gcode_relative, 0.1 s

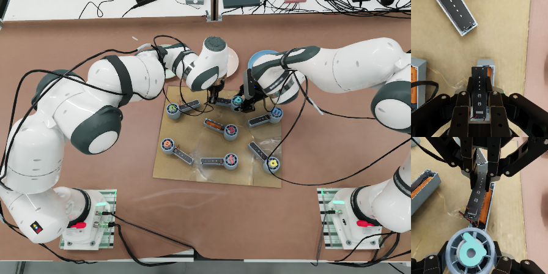R 448 -91 38, 0 62 -79, 100 0 0, 60. L 460 7 62, -1 0 -100, 98 -22 -1, 20. Camera -68 26 1037, 34 2 -94, -1 -100 -3

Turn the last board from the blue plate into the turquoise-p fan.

T1 G91 G1 X0.0 Y0.0 Z0.0 A0.0 B0.0 C0.0 S20.0
T2 G91 G1 X0.0 Y0.0 Z0.0 A0.0 B0.0 C0.0 S0.1
